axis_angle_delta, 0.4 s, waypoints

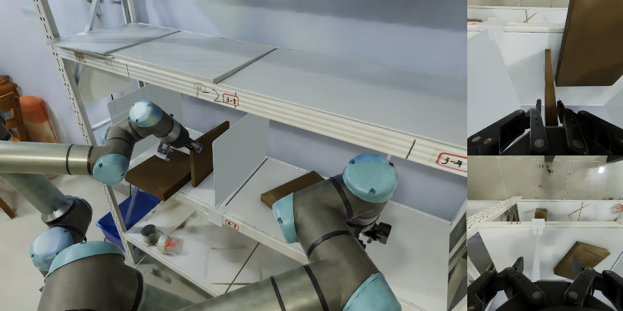R 372 -410 216, 46 1 -89, 1 100 1, 88. L 491 163 167, 64 0 -77, 0 100 1, 31. Camera -161 -411 778, 68 43 -60, 53 -85 0

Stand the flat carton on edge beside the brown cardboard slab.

left position: -3.0 0.0 3.7; rotation: -0.89 -0.45 0.10 0.7; gripper: 3.1
